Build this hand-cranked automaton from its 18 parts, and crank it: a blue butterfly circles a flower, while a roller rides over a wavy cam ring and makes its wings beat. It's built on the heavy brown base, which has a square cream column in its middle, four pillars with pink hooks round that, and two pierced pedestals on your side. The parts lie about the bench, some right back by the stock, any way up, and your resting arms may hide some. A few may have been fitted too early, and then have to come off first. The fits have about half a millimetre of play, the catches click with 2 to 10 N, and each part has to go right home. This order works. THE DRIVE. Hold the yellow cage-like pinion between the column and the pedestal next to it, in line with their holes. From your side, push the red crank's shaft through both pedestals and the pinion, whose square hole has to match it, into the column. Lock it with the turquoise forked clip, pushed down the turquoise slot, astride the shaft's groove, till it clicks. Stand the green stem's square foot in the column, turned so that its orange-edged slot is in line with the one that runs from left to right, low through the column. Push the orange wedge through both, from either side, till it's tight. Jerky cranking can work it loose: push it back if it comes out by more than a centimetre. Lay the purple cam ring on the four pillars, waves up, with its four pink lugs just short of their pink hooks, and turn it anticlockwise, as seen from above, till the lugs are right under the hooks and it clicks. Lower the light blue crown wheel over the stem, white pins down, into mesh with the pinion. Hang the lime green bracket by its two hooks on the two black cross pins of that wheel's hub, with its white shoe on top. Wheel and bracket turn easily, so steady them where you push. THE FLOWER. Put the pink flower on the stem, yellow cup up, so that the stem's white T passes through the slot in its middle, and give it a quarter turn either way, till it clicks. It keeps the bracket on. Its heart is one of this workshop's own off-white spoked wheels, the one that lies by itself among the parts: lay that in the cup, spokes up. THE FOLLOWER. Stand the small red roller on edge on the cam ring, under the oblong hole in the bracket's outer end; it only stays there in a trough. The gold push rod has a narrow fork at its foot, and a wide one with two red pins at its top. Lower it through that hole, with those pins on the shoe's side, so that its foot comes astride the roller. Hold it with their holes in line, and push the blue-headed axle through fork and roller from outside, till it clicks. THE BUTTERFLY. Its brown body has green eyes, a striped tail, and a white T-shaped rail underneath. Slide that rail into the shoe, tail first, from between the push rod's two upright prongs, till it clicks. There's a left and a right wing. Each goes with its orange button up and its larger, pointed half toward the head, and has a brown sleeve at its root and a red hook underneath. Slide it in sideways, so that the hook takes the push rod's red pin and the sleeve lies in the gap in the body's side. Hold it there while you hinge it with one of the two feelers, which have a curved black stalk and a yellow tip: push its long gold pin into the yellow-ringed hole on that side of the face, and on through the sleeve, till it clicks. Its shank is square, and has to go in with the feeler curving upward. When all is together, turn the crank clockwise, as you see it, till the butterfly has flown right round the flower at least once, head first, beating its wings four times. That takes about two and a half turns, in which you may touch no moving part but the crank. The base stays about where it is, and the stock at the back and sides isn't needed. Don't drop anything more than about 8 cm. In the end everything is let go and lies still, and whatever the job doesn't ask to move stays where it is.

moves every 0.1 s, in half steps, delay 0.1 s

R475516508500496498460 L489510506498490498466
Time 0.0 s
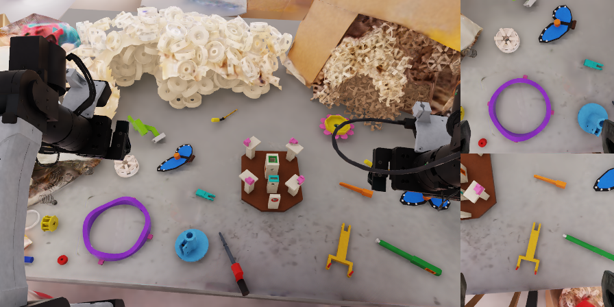C552 R571617327501590544599506487098 L439615347507587549599498490098

R452532516499490496460 L476522512495480497466
R435540523501488494466 L468530517493472495481
R431534526507490493487 L461536521491466493500
R436526527512494490493 L459536521493464495500
R439524524515496491500 L461534519493464495500
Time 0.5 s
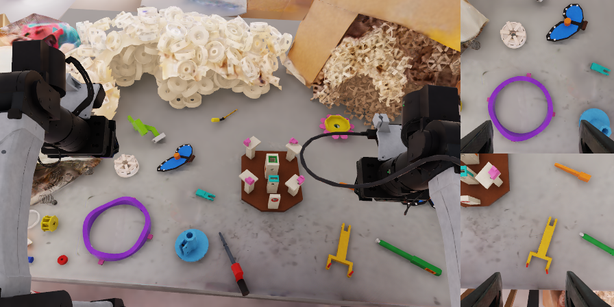C552 R558627329498592539600503498046 L434621350503589546600495503064

R439526520517496491500 L460534517493462495500
R438528518517498493500 L458534517495462495500
R438526516519498493500 L458536515495462495500
R437524513519498495500 L457536511495462495500
R437524509522498496500 L457534511495462495500
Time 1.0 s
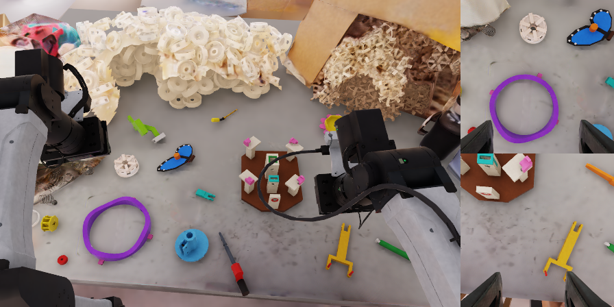C552 R543637328499591541600497507046 L427627353496591542597493524064

R436524507522498498500 L457534511493462497500
R435526501522496500500 L457538509493462497500
R435526499523496502500 L457540507493462497500
R436524494523496502500 L456540503493462497500
R438524490525498504500 L454538502493460497500
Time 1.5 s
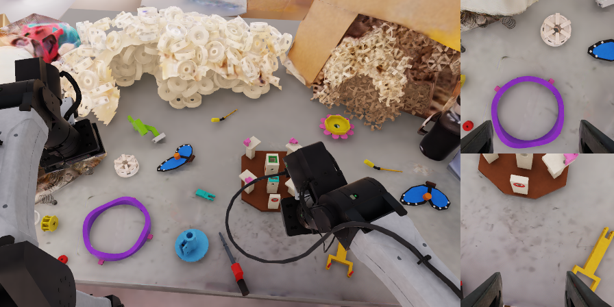C552 R529647324497589546598494517046 L420635355490592537589492544064

R437524486525498506500 L456538501495460497500
R440524484526498508500 L455540499493462497500
R442524481526498510500 L457540497493462497500
R443524477526496512500 L457540495494462499500
R445524475527496514500 L456542493494462499500
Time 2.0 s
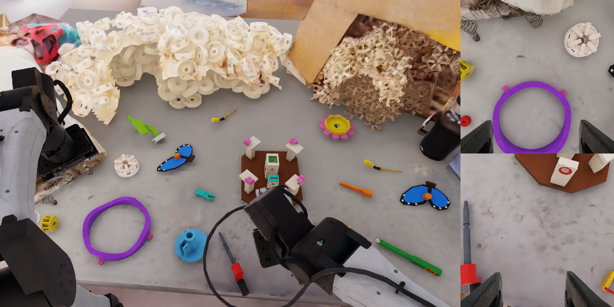C552 R517657316492585552596493526046 L412642355485594531578492563064

R448524470525496516500 L456542491494460499500
R450524466525496518500 L456542489494460499500
R451524464526496520500 L457542487494460499500
R456520467524498520500 L453546484494456499500
R463516472522498523500 L448552480494452499500
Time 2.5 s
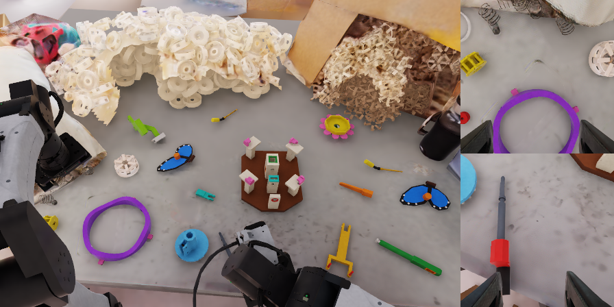C552 R507667304482579558593494537046 L405649354480595525562492578064

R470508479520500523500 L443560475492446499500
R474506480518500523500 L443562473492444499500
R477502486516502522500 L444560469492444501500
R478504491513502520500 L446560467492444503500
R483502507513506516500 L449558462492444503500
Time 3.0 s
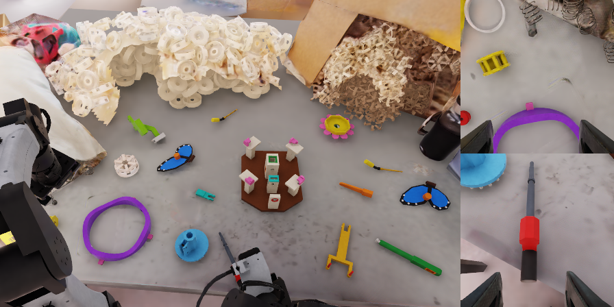C552 R504672298473574562591498541046 L395661349476596514534495594064

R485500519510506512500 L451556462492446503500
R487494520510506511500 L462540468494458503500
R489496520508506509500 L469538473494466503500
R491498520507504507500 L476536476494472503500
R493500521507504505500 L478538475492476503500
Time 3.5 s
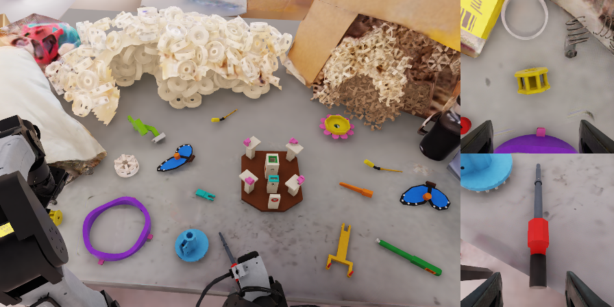C552 R502673299471572564592502540046 L388669345472596507511496599064

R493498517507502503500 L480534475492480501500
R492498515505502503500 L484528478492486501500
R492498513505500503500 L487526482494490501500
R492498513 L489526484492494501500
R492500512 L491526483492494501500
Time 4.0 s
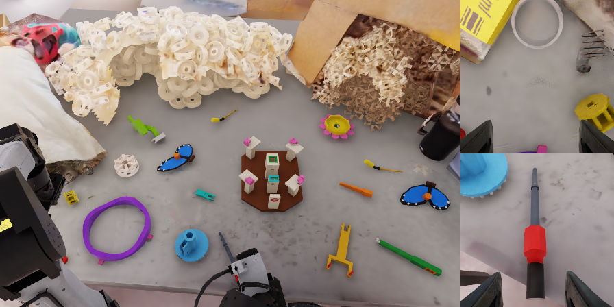C552 R502674301472571565592501539046 L385674344471596506504496600064

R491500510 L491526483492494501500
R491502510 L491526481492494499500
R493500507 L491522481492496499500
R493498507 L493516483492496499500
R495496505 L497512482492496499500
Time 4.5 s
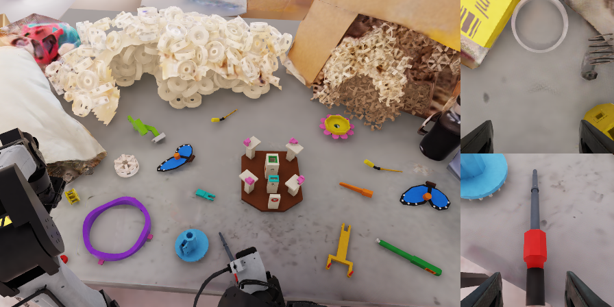C552 R501675302472571565592501539046 L384676344471596505503496600064

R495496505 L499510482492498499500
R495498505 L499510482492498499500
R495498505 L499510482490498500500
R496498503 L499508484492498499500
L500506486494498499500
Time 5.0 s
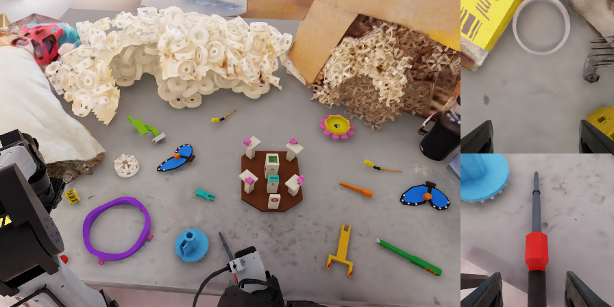C552 R501675302471570565592501539046 L384677344471595504503497600064

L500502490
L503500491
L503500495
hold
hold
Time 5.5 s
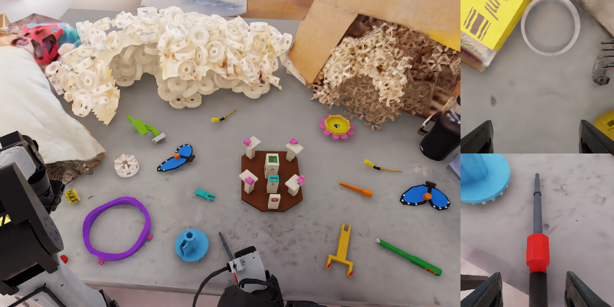C552 R501675302471570566592502539046 L384678342471596502502499600064

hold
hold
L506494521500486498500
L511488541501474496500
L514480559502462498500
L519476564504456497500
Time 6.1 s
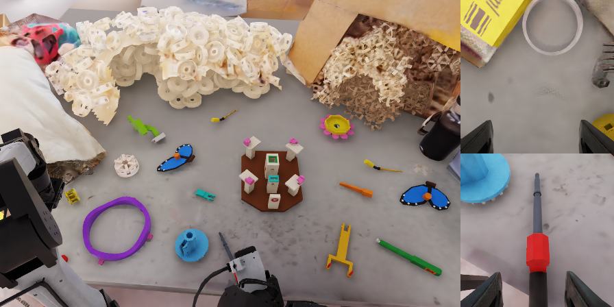C552 R501675302471570566592502539046 L384677346473596498493500600064

L523476555502452498500
L526480546498448498500
L528484536496452499500
L529486528496456499500
L528488520494460499500
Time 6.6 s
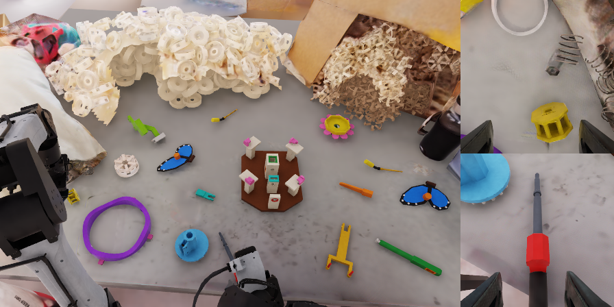C552 R501675302471570566592502539046 L388674357474596492467499594064

L525486518494462501500
L526490522494464503500
L527492518494466503500
L523494516496474503500
L513502516500482502500
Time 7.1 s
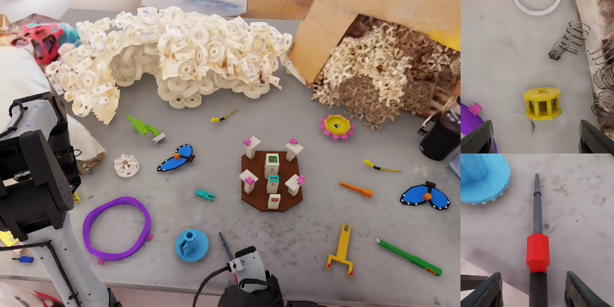C552 R501675302471570566592502539046 L391673360476596483449503586064

L504510513504488501500
L498516512504492501500
L496520513504494501500
L496526513504494501500
L496530515504494501500
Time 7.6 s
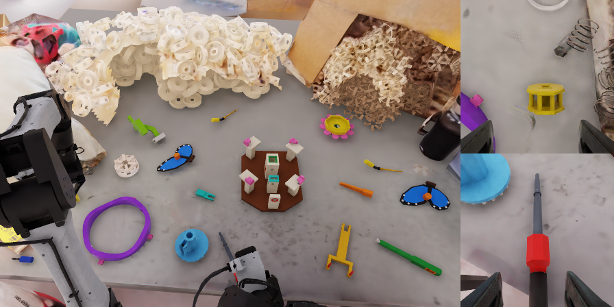C552 R501675302471570566592502539046 L392673359476595481445503584064

L497526517
L497522519504498501500
L495518519506498501500
L495518519506498501500
L495518519507498503500
L495518519506498501500
L495518519506498501500
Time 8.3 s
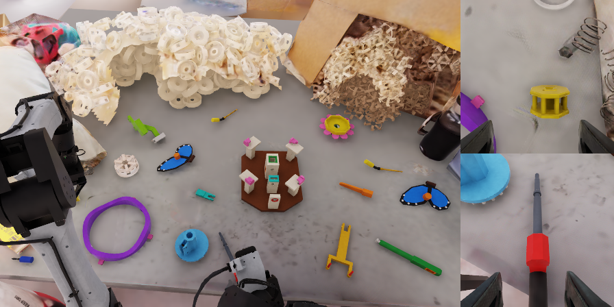C552 R501675302471570566592502539046 L393675359477595480444504583064

L495514519506498501500
L495514519507500503500
L495512519507500503500
L495512519507500503500
L493510519507500503500
L493510519507500503500
R499504508 L491518520511500502500
R500508514 L489526522512500502500
R497512517 L488532522512500502500
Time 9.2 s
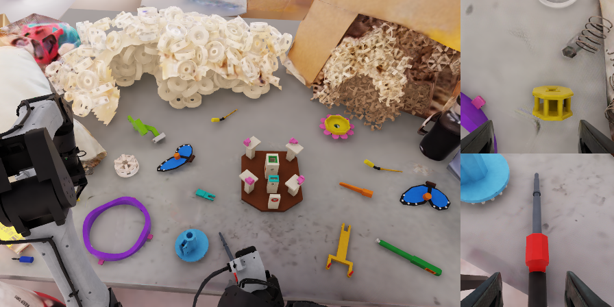C552 R501675303472570566592501539046 L393677358478595479444505583063

R492512515 L484528525514500502500
R486510511 L480528528517500503500
R483508509 L478528528517498503500
R483508507 L476530528517498505500
R485508507 L472528529517498505500
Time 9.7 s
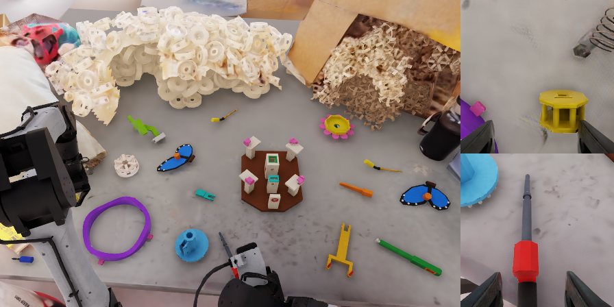C552 R502677306473570567593500538046 L394680357479595479445506583063

R485506507 L472534529517498505500
R485506507 L472540527515498504500
R485508507 L470546525513496504500
R487508506 L470550525513496504500
R487508506 L469550523513496504500
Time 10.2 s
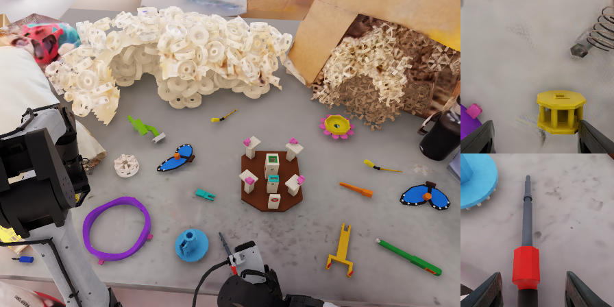C552 R501678307473570566593500538046 L393681357478596481446504584063

R487506504 L469550523513494504500
R485508505 L471548523511494502500
R485508507 L471548523511494502500
R487510506 L471546523511494502500
R487508506 L471546523511494502500
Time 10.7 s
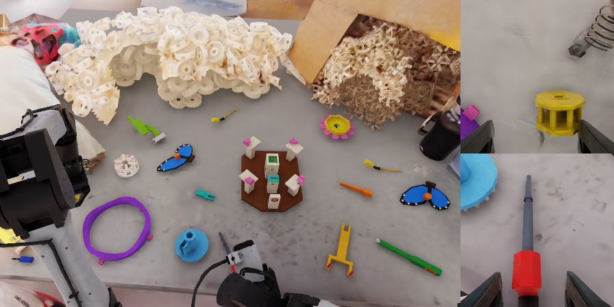C552 R501680308473570566593500538046 L393681358478596482447503585063

R487506506 L471546523511494502500
R487508506 L471546523511494502500
R487508506 L471546523511492502500
R485508507 L471546523511492502500
R487506504 L473546523511492502500
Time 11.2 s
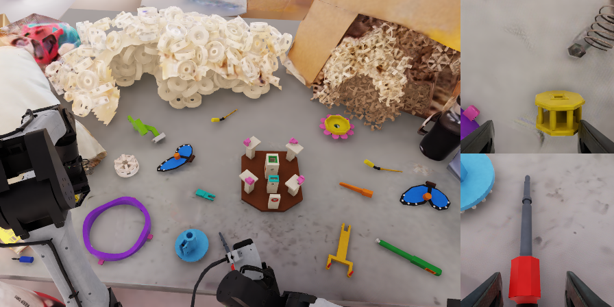C552 R500681309473570566593500538046 L393681358478596482447503585063

R487504504 L471546523511492502500
R488502502 L471546523511492502500
R490502500 L473548523511492502500
R490502500 L471546523511492502500
R490502500 L471546523511492502500
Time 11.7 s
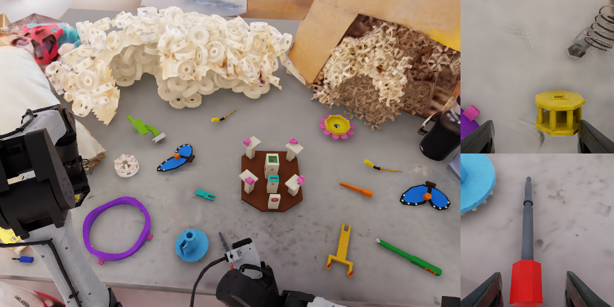C552 R500681309472569566592500538046 L393681358478596482447503585063

R492502499 L471546523511492502500
R494502501 L471546523511492502500
R496500501 L471546523511492502500
L471546523511492502500
L471546523511492502500
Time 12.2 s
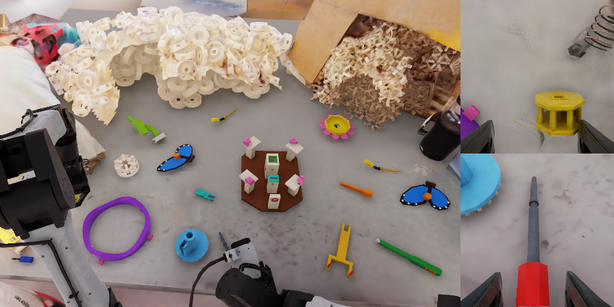C552 R499681309471570565592502539046 L393681358478596482447503585063

R500500500500500498460 L471546523511492502460
R502500500500500498460 L473546523511492502460
R500500500500500498474 L481542509504494499460
R502500500500502498481 L493536485495494497472
R500500500500502498481 L495536485495494495473
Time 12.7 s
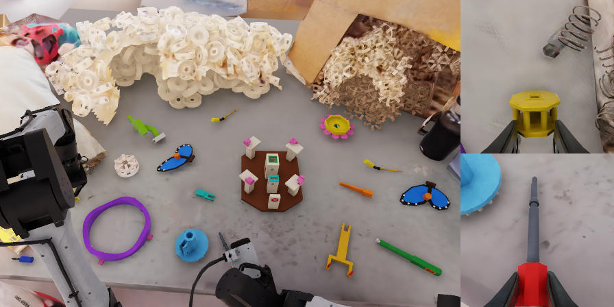C552 R499681309470570565592502539019 L391682362475596488446496584027

R502500500500502498481 L496536487495496495473
L496536487495496495473
L496536487495496495490
L496536487495496495490
L495536485495496495490
L496536487495496495490
L496536487495496495490
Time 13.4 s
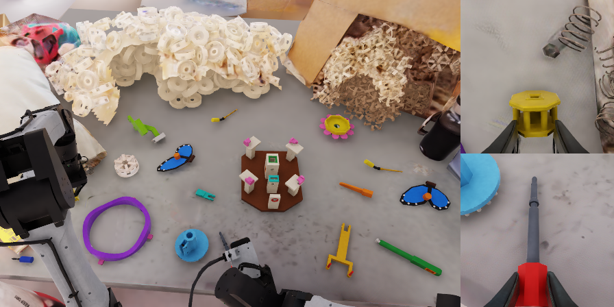C552 R499681310472570566592501539019 L391682362475596488446496584027

L496536487495496495490
L496536487495496495490
L496536487495496495490
L495536485495496495490
L499516492498498498514
L504496497500500500500
L504492497
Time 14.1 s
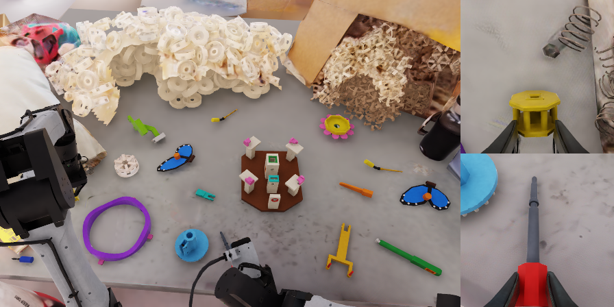C552 R499681310472570566592501538019 L391682361475596487446498584038

L499488506504500501490
L499486504511498506494
L500482502518498511500
L505482493523498514508
L503482495527498516506
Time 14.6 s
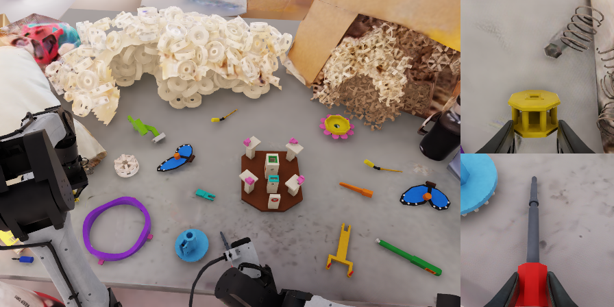C552 R499681310472570566592501538019 L391683361472596493445490583035

L501478496527498518509
L503472495527500518506
L506468497530500519508
L505462503532500519505
L501458508525500516500
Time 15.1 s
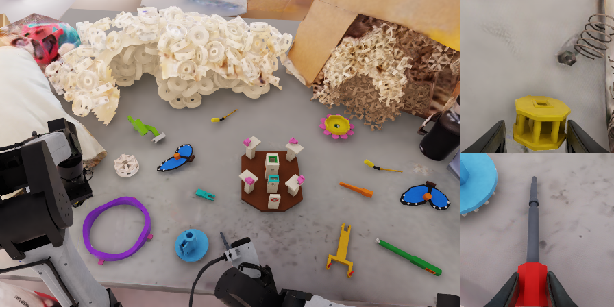C552 R499681310472570566592501538019 L392685358464593506445474579048

L498458512518500511500
L498462511512502508500
L503466504507502505500
L504468497505502503500
L505468495
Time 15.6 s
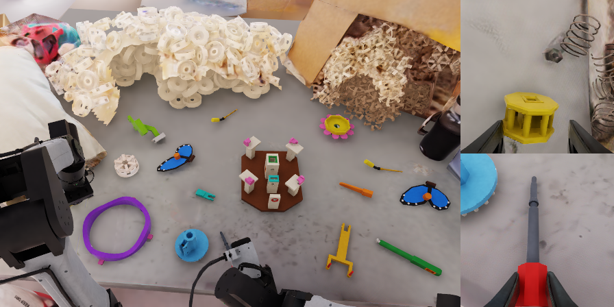C552 R499681310472570566592501538019 L391683360460591512445466577048

L505472495
L505484493
L505498491
L503506491
L503504493
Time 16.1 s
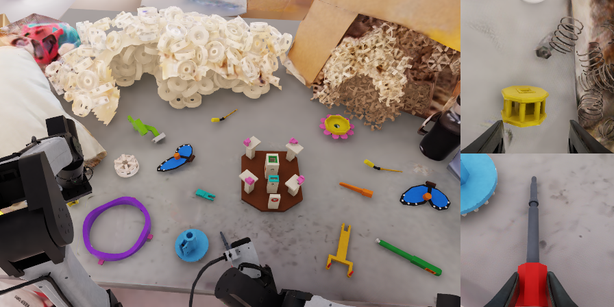C552 R499681310472570566592501538019 L391679360459590514446464576048

L502504498
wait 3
L500504500498502500500
L500508498498504500500
L500510498498506500500
L500512498496508501500
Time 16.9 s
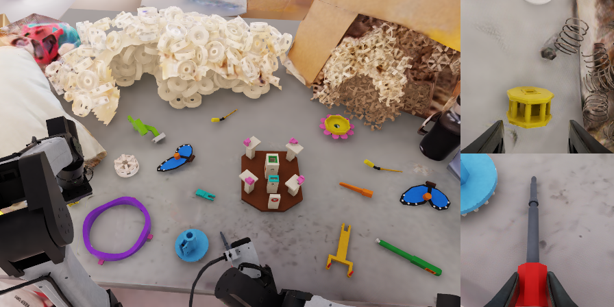C552 R499681310472570566592501538019 L392680359460591512447466577048

L498508502498508500500
L497508505500510500500
L496510503500508500500
L496512503500508500500
L495512507502506500500
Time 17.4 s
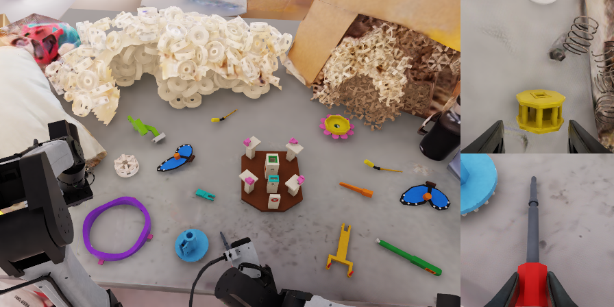C552 R499681310472570566592501538019 L392681358460591512450468580048

L493512509502506500500
L492514512
L492518512
L491524510
L491528508
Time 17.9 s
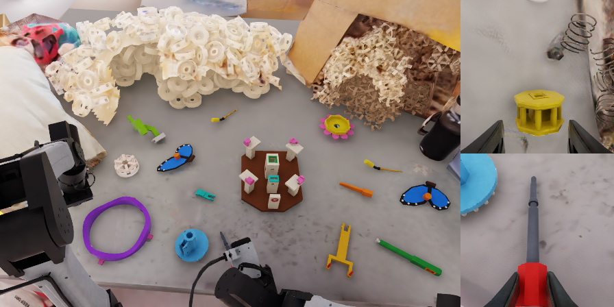C552 R499681310472570566592501538019 L392682359459590513452466581048

L489530506
L487528506
L487528506
L489528508
L491524508
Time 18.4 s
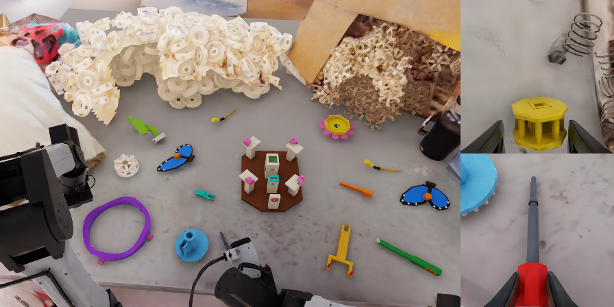C552 R499681310472570566592501538019 L390685359459590513452467581048

L493520505
L495516505
L494516503
L496516503
L496516503
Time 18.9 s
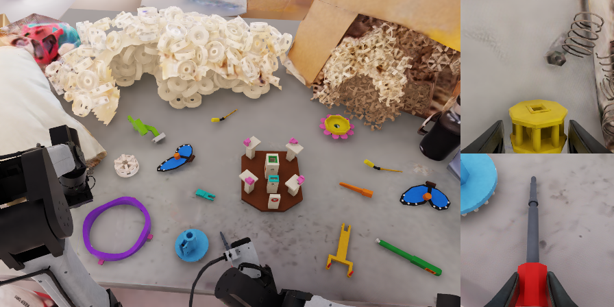C552 R499681310472570566592501538019 L390686360459590513452466581048

L496514503
L498508502
hold
hold
L500502502502500498495
